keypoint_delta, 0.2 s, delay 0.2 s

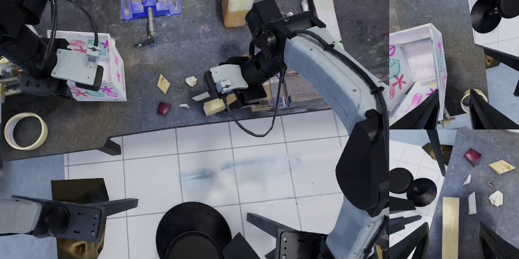R 68 631 214, -54 82 -20, -37 -1 93, 63. L -254 536 206, 8 100 -5, -8 -5 -100, 40. Camera 704, 0 98 21, 100 0 0

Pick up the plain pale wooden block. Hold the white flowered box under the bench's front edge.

R503523496497498502505502495 L504515512506501512498498504
